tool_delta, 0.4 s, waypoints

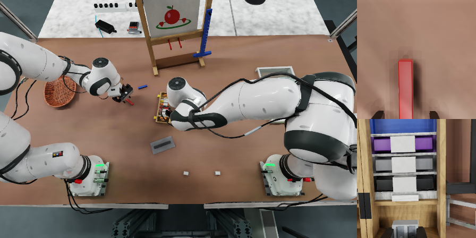R -20 862 335, -1 100 -3, 100 1 -10, 23. L -365 913 500, 0 100 0, -63 0 -78, 45. Camera 928, -1 93 36, 100 1 0

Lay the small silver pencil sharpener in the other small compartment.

R506494507499503502477 L500500500500500500499
